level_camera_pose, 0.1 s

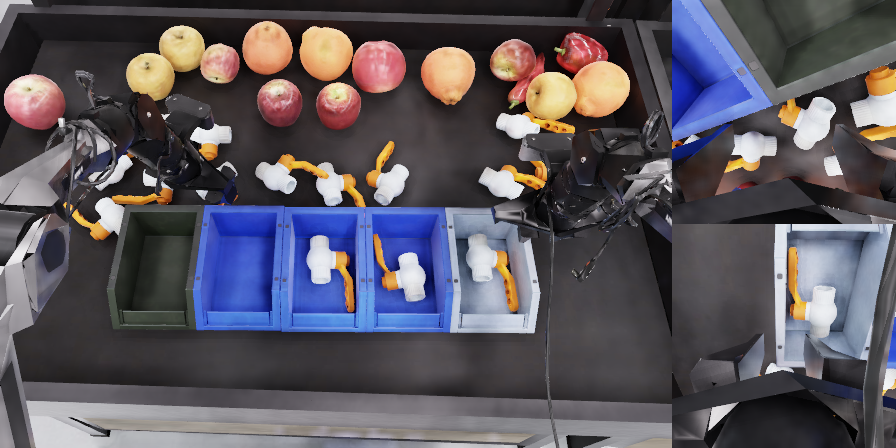R 282 704 370, 1 99 12, -100 1 0, 37. L -195 752 475, 23 96 18, -88 12 47, 85. Camera 845, 1 88 48, 100 -1 0
R571676343501599512400501500037 L451688369523596518412512547085

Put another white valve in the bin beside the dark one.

R571682339501600503400501500036 L462685376532593521421514559086
